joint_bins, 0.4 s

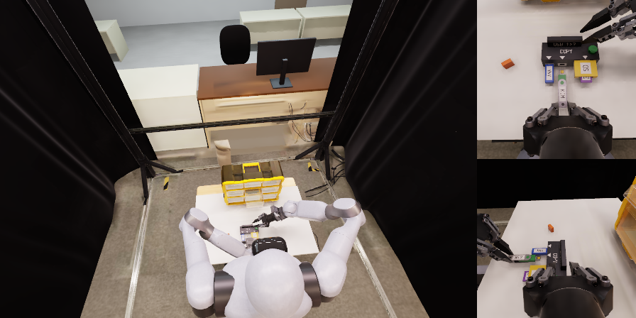R joints 17 48 -96 86 57 10 -31, 411 -32 67, 1 76 -65, 100 -1 -1, 27. L joints -8 -74 97 -116 -124 -34 -77, 279 17 27, 42 1 -91, 1 -100 0, 18. Camera -80 74 1383, 63 -3 -78, -9 -100 -3

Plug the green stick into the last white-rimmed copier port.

128 128 128 128 128 128 128 79 129 128 128 128 130 127 128 9
